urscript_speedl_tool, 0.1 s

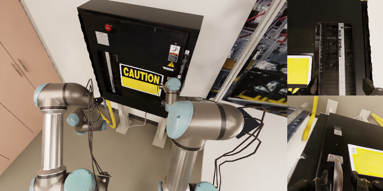R 202 813 787, 6 77 64, -100 0 9, 48. L -339 906 802, 31 18 94, -95 0 31, 87. Camera 868, 2 75 66, 100 -3 0

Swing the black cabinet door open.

speedl(in_tool([0.001, -0.001, 0.025, 0.00, 0.00, 0.00]), a=5) # right
rq_move(180) # right
speedl(in_tool([0.000, 0.000, 0.000, 0.00, 0.00, 0.00]), a=5) # left
rq_move(1) # left
